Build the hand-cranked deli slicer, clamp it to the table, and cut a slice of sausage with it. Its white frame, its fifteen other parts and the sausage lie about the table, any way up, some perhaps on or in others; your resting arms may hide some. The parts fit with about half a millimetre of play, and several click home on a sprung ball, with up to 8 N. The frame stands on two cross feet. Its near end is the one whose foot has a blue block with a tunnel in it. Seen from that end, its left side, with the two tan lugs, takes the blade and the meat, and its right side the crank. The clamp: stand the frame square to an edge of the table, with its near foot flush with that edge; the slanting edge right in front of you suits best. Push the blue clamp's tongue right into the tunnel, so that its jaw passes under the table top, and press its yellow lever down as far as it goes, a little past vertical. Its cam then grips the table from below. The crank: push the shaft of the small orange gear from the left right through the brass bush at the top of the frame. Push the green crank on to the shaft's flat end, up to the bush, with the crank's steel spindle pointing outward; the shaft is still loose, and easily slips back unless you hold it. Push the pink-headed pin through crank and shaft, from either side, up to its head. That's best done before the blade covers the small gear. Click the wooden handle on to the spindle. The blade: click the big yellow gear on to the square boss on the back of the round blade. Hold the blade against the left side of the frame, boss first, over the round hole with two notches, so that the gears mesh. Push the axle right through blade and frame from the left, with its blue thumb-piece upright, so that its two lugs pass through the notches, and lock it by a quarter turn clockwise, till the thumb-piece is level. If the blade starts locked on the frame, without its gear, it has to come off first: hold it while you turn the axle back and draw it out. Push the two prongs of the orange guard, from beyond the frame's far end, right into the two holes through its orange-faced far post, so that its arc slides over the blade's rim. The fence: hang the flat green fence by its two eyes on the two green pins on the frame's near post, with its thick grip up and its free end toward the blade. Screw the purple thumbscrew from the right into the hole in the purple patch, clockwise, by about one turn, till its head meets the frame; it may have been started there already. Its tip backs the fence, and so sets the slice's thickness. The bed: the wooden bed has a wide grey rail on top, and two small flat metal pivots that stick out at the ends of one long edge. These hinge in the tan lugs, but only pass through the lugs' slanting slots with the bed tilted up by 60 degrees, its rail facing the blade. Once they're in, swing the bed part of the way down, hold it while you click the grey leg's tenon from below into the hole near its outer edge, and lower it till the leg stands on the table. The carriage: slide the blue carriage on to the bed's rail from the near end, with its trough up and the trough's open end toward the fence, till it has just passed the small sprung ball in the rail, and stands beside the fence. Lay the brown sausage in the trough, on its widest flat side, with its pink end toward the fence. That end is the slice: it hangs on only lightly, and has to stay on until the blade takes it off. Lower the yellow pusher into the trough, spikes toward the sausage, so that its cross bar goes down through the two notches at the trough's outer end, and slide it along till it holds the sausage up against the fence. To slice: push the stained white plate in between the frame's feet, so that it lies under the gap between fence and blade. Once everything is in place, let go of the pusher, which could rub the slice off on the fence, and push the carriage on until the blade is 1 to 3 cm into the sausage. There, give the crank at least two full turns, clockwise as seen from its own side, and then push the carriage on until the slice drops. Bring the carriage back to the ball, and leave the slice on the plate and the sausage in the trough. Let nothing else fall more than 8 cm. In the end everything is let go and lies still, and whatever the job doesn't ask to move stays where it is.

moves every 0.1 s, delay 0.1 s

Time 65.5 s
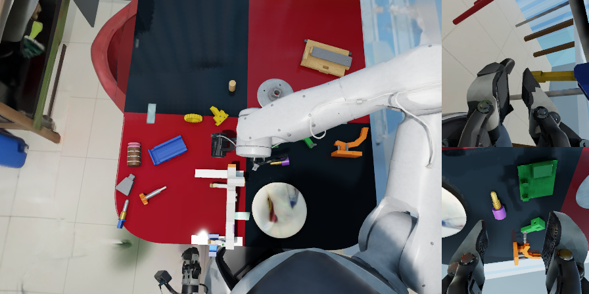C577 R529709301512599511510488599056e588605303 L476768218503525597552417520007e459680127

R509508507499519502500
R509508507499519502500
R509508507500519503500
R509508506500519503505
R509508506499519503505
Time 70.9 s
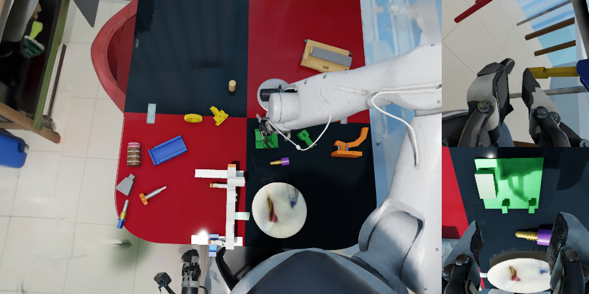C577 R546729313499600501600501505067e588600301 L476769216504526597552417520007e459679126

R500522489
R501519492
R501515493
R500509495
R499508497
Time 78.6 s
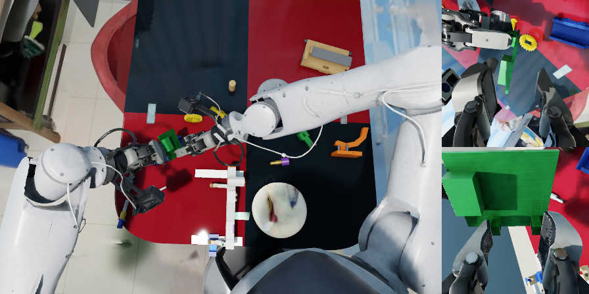C577 R473686290415547478531580551047e588605303 L462669285547584526423554466035e425619188

L500494507502504503500
L499495507502504504500
L500493507503504505500
L500494506502503504500e504487504
L500495506502503504500e504487505
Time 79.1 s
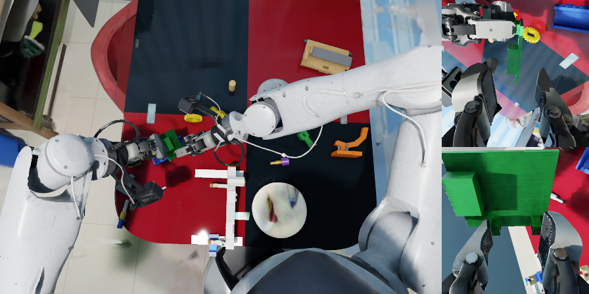C577 R473686290415547478531580551047e588605303 L463666287544586526418550473035e427615191

L498495506502503504500
L499495506502503503500
L499496504501502503500
L500498502
hold
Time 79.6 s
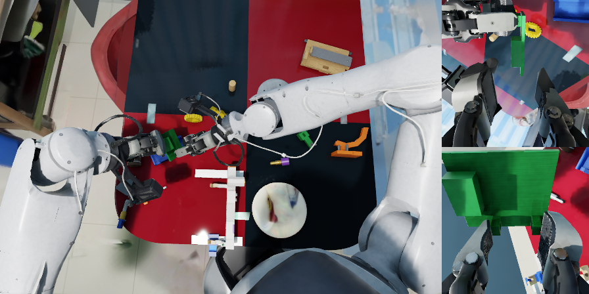C577 R473686290415547478531580551047e588605303 L462665289541587526415547477035e428612193

hold
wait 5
L503510504
L506518506
L508521505500501500500
L507516504
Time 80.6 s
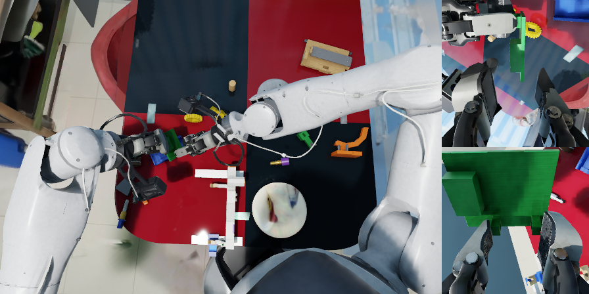C577 R473686290415547478531580551047e588605303 L464669291540588527414546478035e429614195

L505511503
L504510502
L503509502
L504508501
L504507501
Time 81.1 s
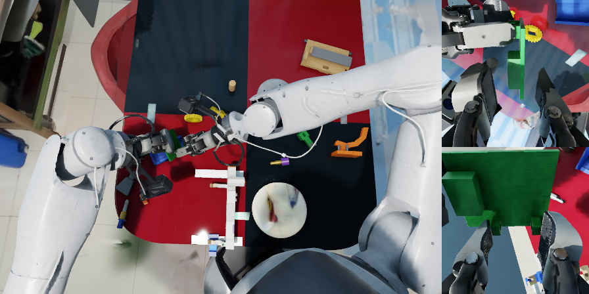C577 R473686290415547478531580551047e588605303 L466674293540588527414546478035e430616196

L504508501
L504508501e503499504
L503506501e503498504
L500502501
hold
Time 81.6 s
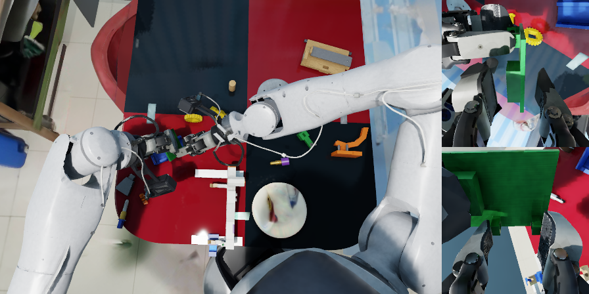C577 R473686290415547478531580551047e588605303 L467677293540588527414546478035e430616197

hold
hold
L501500500500501500465
L501500500500501500465
L500500499499500500479
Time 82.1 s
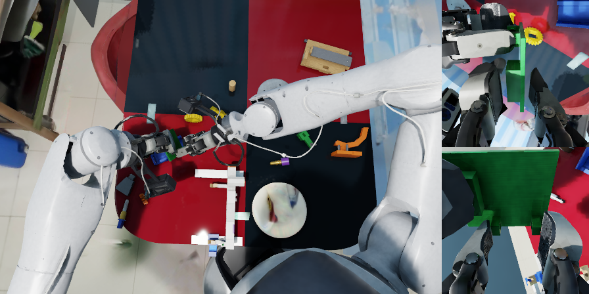C577 R473686290415547478531580551047e588605303 L468677293540588527414546479017e431616198

L500500499499500500484
L500500499500500500484
L500500499500500500484
L500501499
L500501499
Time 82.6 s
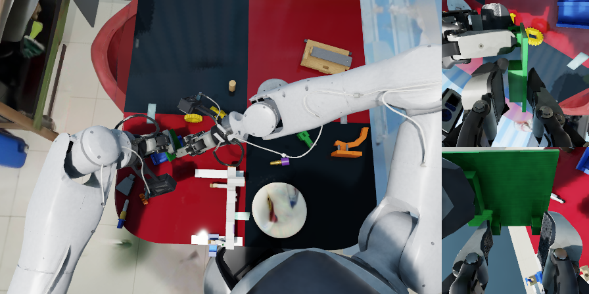C577 R473686290415547478531580551047e588605303 L467677293540588526414546478017e431616198

L500500499
L500500500
R500500501500500499514
R500500501500500499514 L500500499
R500500501500500500512 L499500500
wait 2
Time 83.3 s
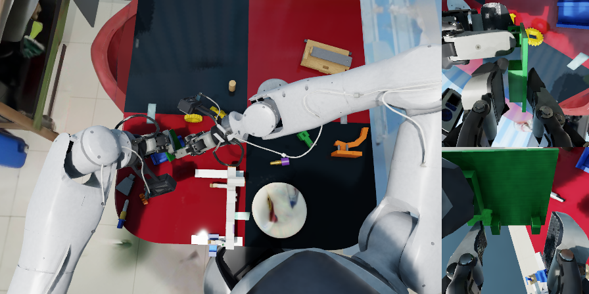C577 R473686290415548477531580551059e588605302 L467677293540588526414546478017e431616198

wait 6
R510495503
R518490505
R520488506
R511492503
R509493503
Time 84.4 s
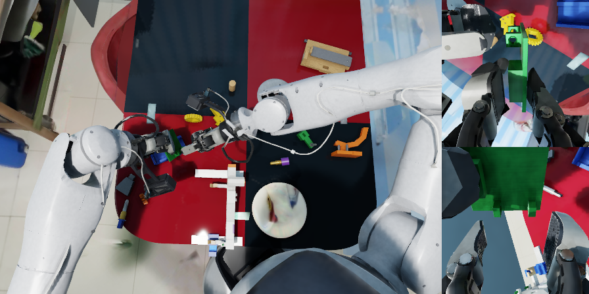C577 R479683292415547478531580551060e595604301 L467677293540588526414546478017e431616198

R510494502
R510494503
R508495501
R507495501
R506496501
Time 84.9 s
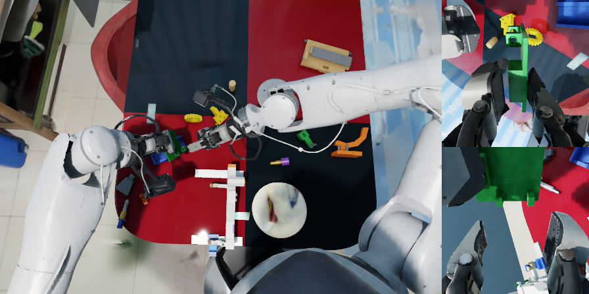C577 R483680293415547477531580551060e600603300 L467677293540588526414546478017e431616198

R505497501
R505497501
R506497501
R504497500
R502499499
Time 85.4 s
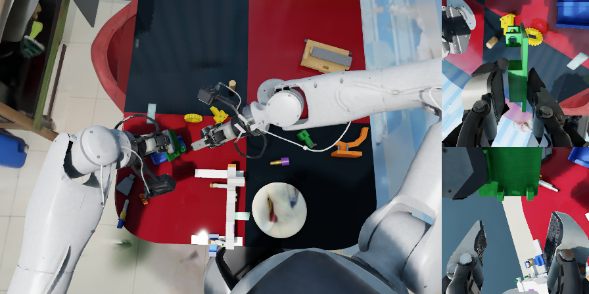C577 R485679294415547478531580551060e604603299 L467677293540588526414546478017e431616197

hold
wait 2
R513508500505497500500 L508506489499502504490
R525516500509495500500 L516512478498503508490
R530519501508496500500 L522513474497505509490
R530518500508495500500 L520513473497505509490
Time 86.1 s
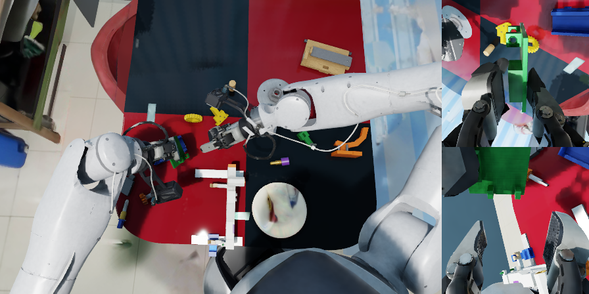C577 R493684294416550477528574561060e609605297 L472680287533592523410538480017e430615196

R530518501509495500500 L519513473497505509490
R529518501509496500500 L518513472497505509490
R529518500509496500500 L517512472496505509490
R529518500509495500500 L516512471495506509490
R529517501508495501500 L517512471496506508490
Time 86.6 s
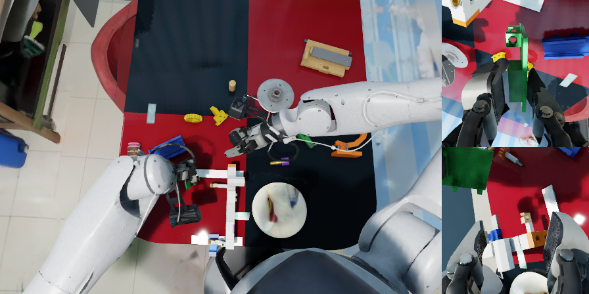C577 R509695294419555478521562576060e619609293 L481687273520597514404522485017e430612195

R529517501508495501500 L517513471495506507490
R529518501509496500500 L515515470494506507490
R528518502509496500500 L514515471493506507490
R528517501509495501500 L514516471492507505490
R530519502509495500500 L514517471492507504490
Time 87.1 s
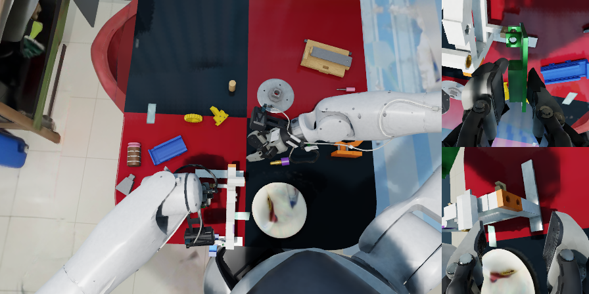C577 R524704294420557480512548587060e627611289 L488694258510599502401510494017e433610199

R531519502509495499500 L513518471491507504490
R531519502510495499500 L515516471491506504490e514493515
R531520502510495499500 L517514471491504505490e516492516
R531521502509496499500 L516512472491504505490
R531521503509496499500 L519511471491504504490
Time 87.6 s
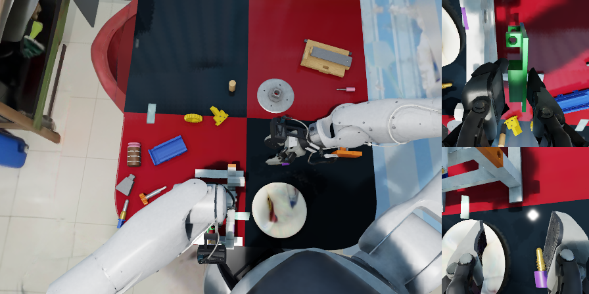C577 R539714294422560482503532595060e628609287 L496701244503599486400503501017e439608205

R532521502510495499500 L520510471491503504490
R532520502509495499500 L521509470491503504490e521495517
R533521501509495499500 L512506482495501502490e516490511
R533522502509495499500 L502502491497501501490
R530520500508496499500
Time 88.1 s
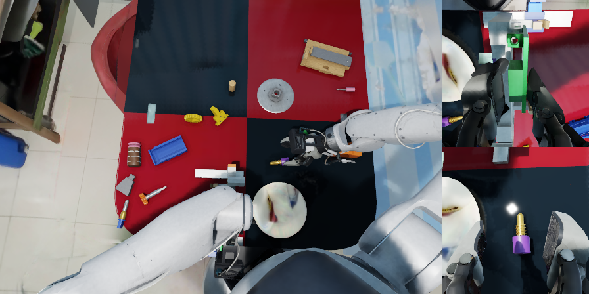C577 R552723294424563485494516599060e628610287 L504705234498597475400499504017e445607211

R519513500505498499500
R516511499504498499500 Le507489502
R515511501505498499500 Le509486502
R516511500504498499500
R513508500503498500500
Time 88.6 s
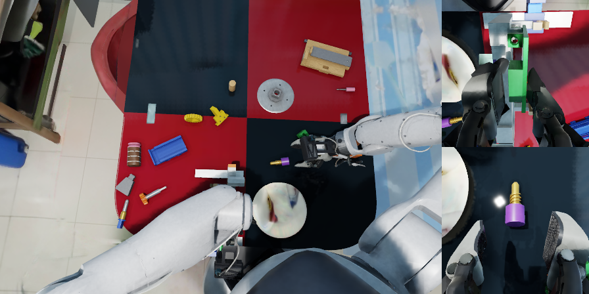C577 R562729294425565488488505599060e629612287 L503705234498597475400499504017e448603212

R511507500
R509506500502499499500 Le508488502
R507505500 Le510485502
R506505500501499500500
R506505500502499500500
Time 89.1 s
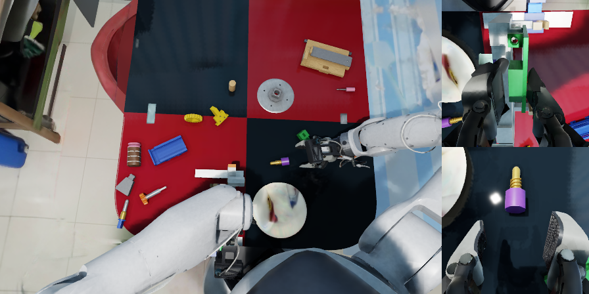C577 R566731294425565488486502599060e630613287 L503705234498597475400499504017e450600212

R507504501
R506503500 Le508490501
R504503500 Le508490501
R502502500
hold
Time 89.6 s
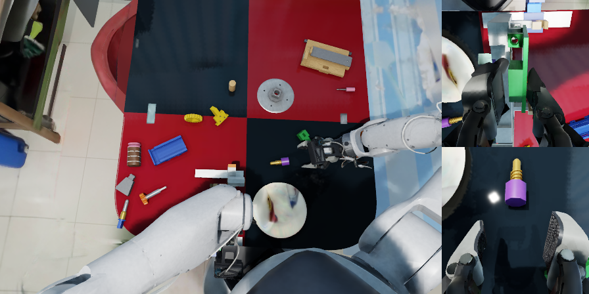C577 R568733294425565489485500599060e630614287 L503705234498597475400499504017e452597213

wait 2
L500502500499499498490
L499505500498498497490
L498506500498498498490
L499506499
L500506500e505497502
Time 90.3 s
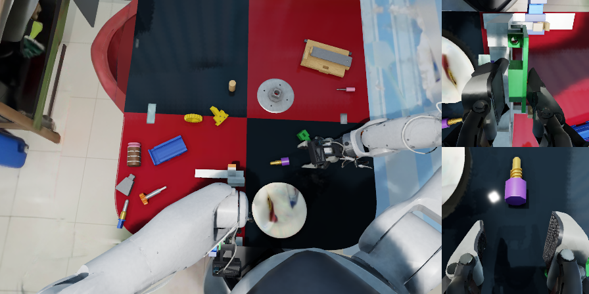C577 R568733295425566489485500599060e630614287 L503706234501596473400501503017e451598213

L500506500e507496503
L499506501
L499507501
L500506500
L500505500
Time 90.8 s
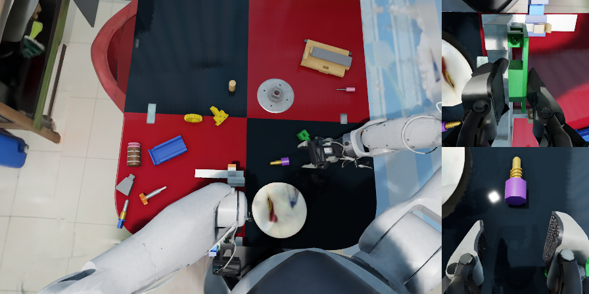C577 R568733295425566489485500599060e630614287 L503709234501596473400502503017e453598214

L500505500
L500506500
L500506500e505498502
L500500500
L500500500
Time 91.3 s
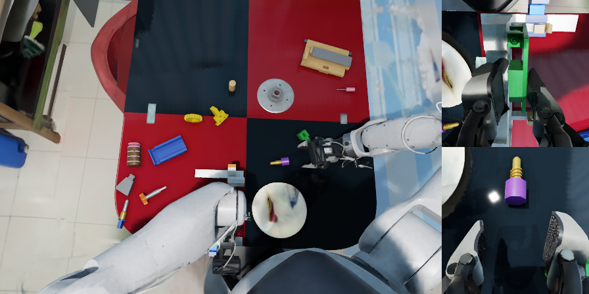C577 R568733295425566489485500599060e630614287 L503710235501596473400502502017e453598214

hold
hold
L500500500500499500515
L500500500500499500515
L500500500500500500512
hold
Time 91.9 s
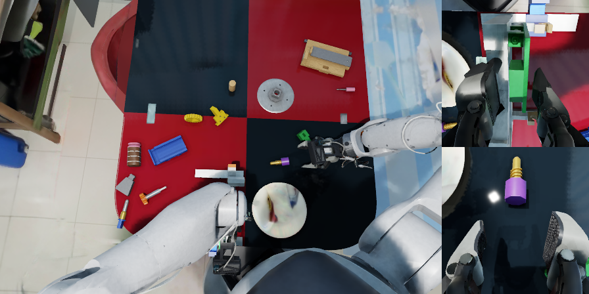C577 R568733295425566489485500599060e630614287 L503710235501596473400502502029e454598214

hold
hold
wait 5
R492507498501501499489
R485513497502501499489
R482513494500502500493
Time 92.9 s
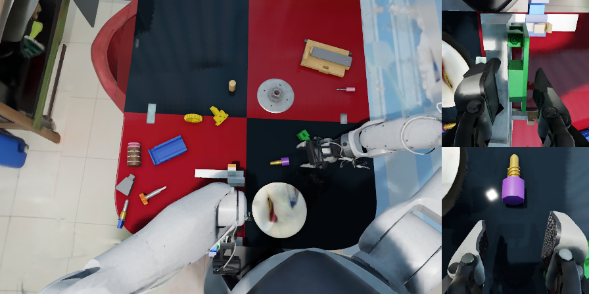C577 R566736295426567491486499599050e631617287 L503710235501596473400502502030e454598214

R486510495
R488508496
R490507497
R493506499
R495504499
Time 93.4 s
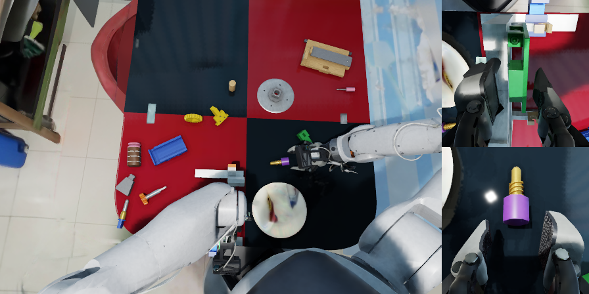C577 R560740293426567491487499599049e634624285 L503710235501596473400502502030e454598214

R495504499
R495504499
R495504499
R495504500
R496502500
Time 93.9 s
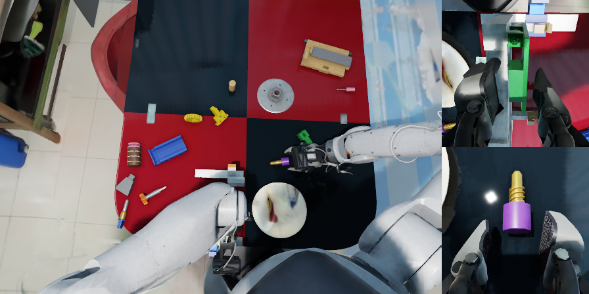C577 R558742293426567491487499599049e635627284 L503710235501596473400502502030e454598214

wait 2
R502501499
R502501499
R501501499
R501501499
R502501499
R502501499
R501501499
R501501499
R502501499
R502501499
R501501499
R501501499
R502501499
R502501499
R501501499
R501501499
R502501499
R502501499
R501501499
R501501499
R502501499
R502501499500500499460
R501501499500500499460
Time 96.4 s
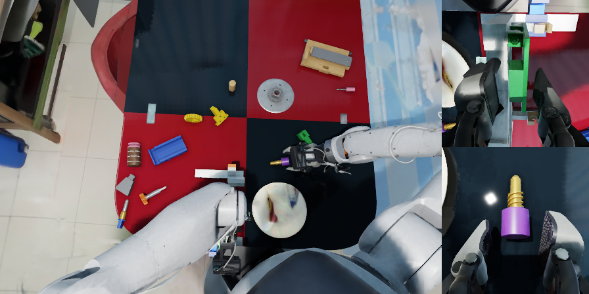C577 R557742293426566492488498599036e635628283 L503710235501596473400502502030e454598214

R501501498500500499464
R501501498500500499474
R502501498499500499474
R502501498499500499474
R502501498
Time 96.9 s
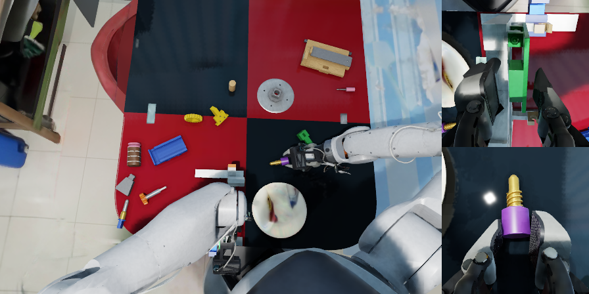C577 R557742293426567492488499599027e634625284 L503710235501596473400502502030e453597214

R502501499
R502502499
R502501499
R502501499
R502501499
R502501499
R502501499
R501501498
R501501498
R501501499
R499480495497500500490 L496481506499497499500
R498458491495501500490 L493462512499495498500
R493464482490501501490 L485473516501489497500
R490482474484502501490 L479492511500485495500
R486490471482503502490 L475503505498482494505
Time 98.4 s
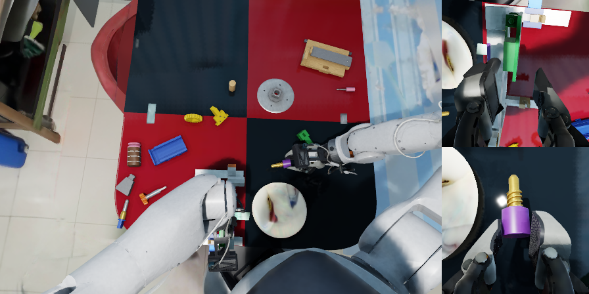C577 R556731286426565484492515599027e630616287 L498701238510595472401507489030e448594208

R484492471483504502490 L475506504498482494505
R484492471482504503490 L476507504498482494505
R484492470481504503490 L476507504498482494500
R484493472482505503490 L475507505498482494500
R483492471482504503490 L475507505498482494500
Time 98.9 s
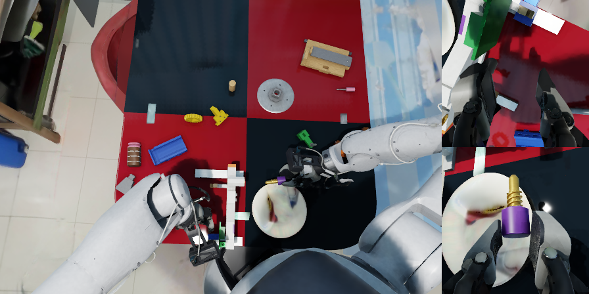C577 R549727271422555470498546589027e632620286 L486703241529592475411516458037e437599199

R483492471482504503490 L475507504498482494505
R483492472482505503490 L476507504497482494505
R484492471481505503490 L476507504497482494505
R483491471481505503490 L475507504498482494500
R483491472482505503490 L475507504498482494500
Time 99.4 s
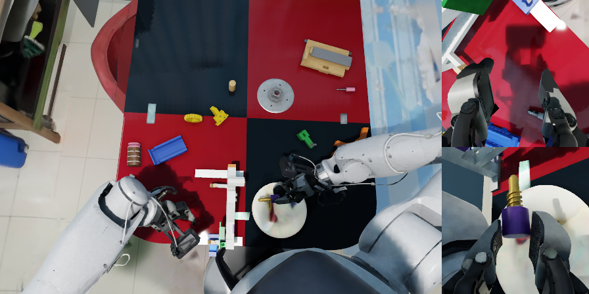C577 R542725256418541460503573569027e636631282 L474706243546587483431523431043e428605190

R483491472482505503490 L475507504498482494500
R483491472481505503490 L476507504498482494500
R483491472481505503490 L475507504498482494500
R484492473482505503490 L475508504497482494506
R484492473482505503490 L474508504497482494506
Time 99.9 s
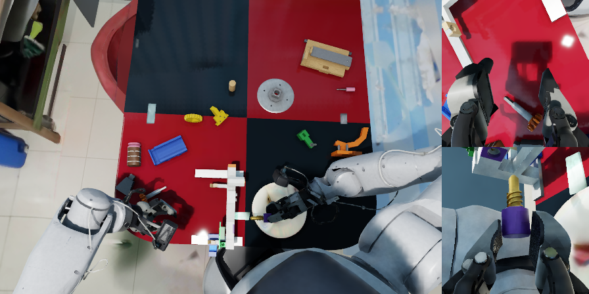C577 R536722243415526455505590543027e640642275 L463709245558581496456527414044e423611183

R476494481487504503490 L475507503498482494506
R469495490492503502490 L475507503498482495500
R477495499497502502490 L475507504497483495500
R490496501 L475507505498483494500
R497498501 L475507505498482494500
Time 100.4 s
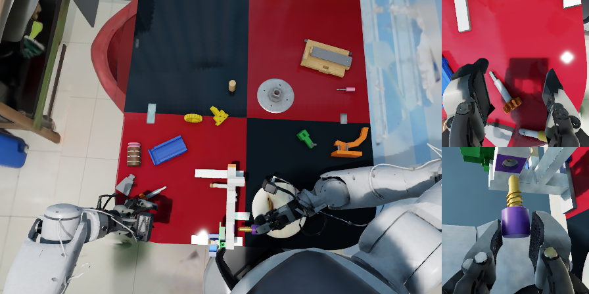C577 R527720236412517455505596527027e640654268 L451712248565575512488526404051e421617176

R498499501 L475507504497482494500
R498499501 L475506504498483494506
R498499501 L475507504498482494506
R498499501 L477507503498483495506
R498499501 L480506503498487496500
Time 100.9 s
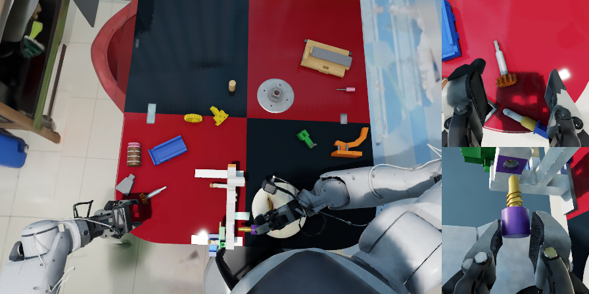C577 R527720236412517455505596527027e640654268 L438715250567567533524522405057e419623171

L484504503498490497500
L491503502499494498500
L493502501500495498500
L492502501500494498500
L491502501499494499500
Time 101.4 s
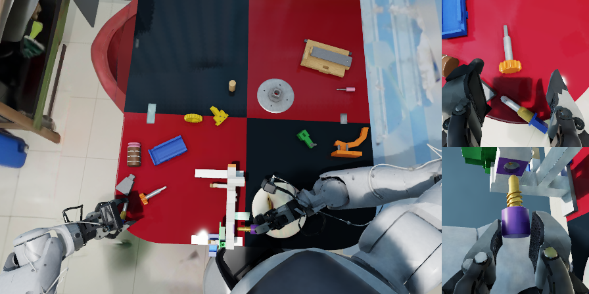C577 R527720236412517455504596528027e640654268 L432716251565565540537519409059e419626169

L493502501499495499500
L494502502499496499500
L493502501499496499500
L493502501500496499500
L495502501500497499500e500497504
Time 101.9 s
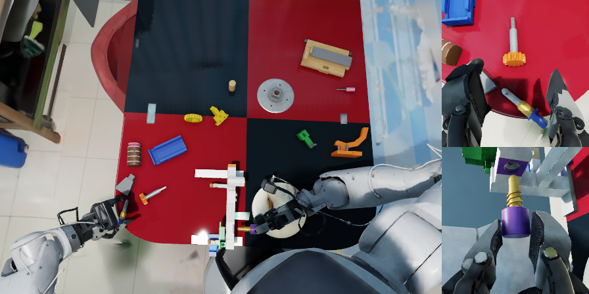C577 R527720236412517456504596528027e640654268 L429717252563564544545517412059e419627169

L497501500e501496505
hold
hold
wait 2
R498499500
R495499501
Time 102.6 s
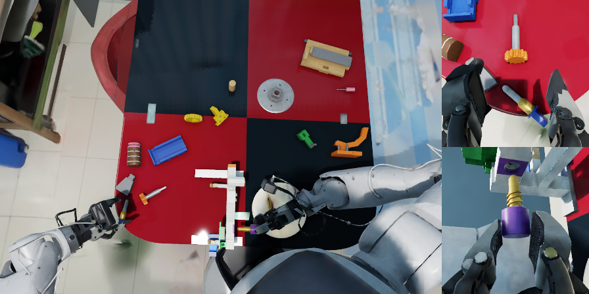C577 R526719236412517456504596528027e640655267 L428717252563563545546516413059e419626169

R495499500499500500490
R495499500
R495500500
R496500501
R496500501
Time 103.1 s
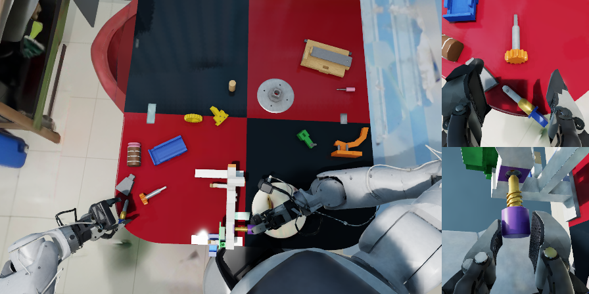C577 R524719236412516455504596527027e640656267 L428717252563563545546517413059e419626169

R496500501
R496500501
R496501501
R495501500
R495501501
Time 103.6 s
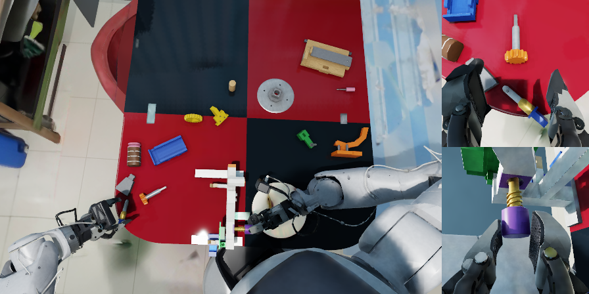C577 R521719236412516455504596527027e639658266 L428717252563563545546517413059e419626169

R495500501
R496501501
R496501501
R496501501
R495501501
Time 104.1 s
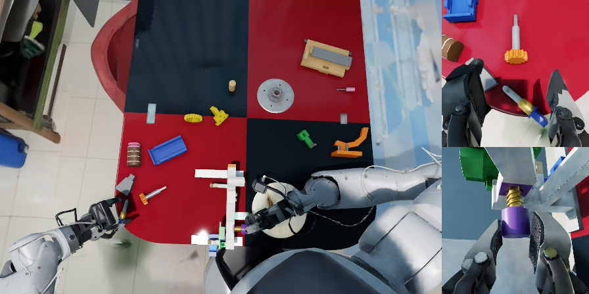C577 R519719236412516455504596527027e638660265 L428717252563563545546517413059e419626169

R494501501
R494500501
R495500500
R495500500
R496500500
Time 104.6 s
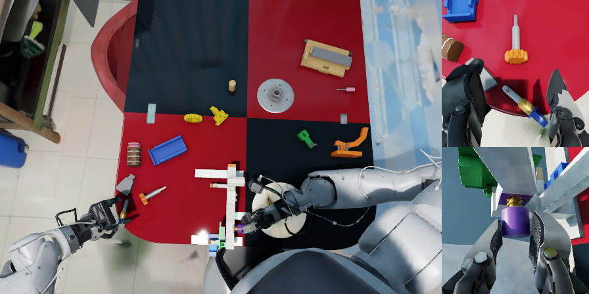C577 R516719236412517456504596527027e637663265 L428717252563563545546517413059e419626169

R496500500
R495500500
R500500500
R500500500
R501500500
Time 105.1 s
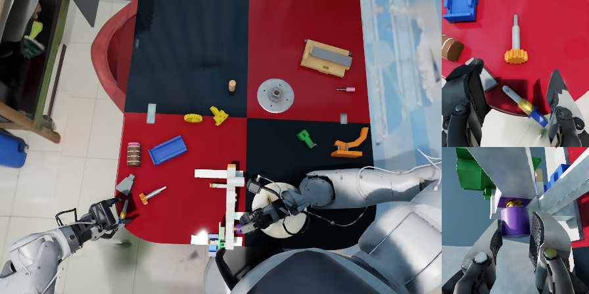C577 R516719236412517455504596527027e637664264 L428717252563563545546517413059e419626169

hold
hold
R501500500500499500514
R501500500500499500514
R501500501500500500512
hold
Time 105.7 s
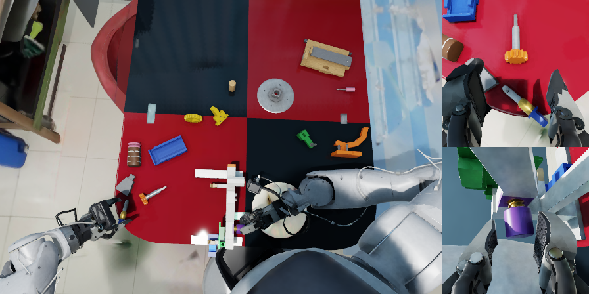C577 R516719236412516455504596527040e637662265 L428717252563563545546517413059e419626169

hold
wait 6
R512498506505501501500
R524495512511502503500
R522497507515502504500
R513499500516502504500
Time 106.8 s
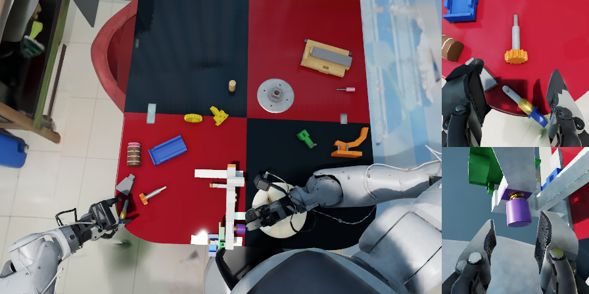C577 R521718240410518460501593538040e639657266 L428717252563563545546517413059e419626169

R508497497516503506500
R507497499517504506500
R506499498517503505500
R505499497517503505500
R504499498517503506500
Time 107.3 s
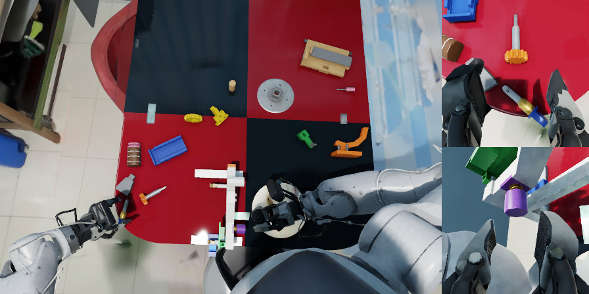C577 R525717241406519472495573568040e643651266 L428717252563563545546517413059e419626169

R504499497516503505500
R502500497517503505500
R501499496517502505500
R501500496517502505500
R501501495517502505500
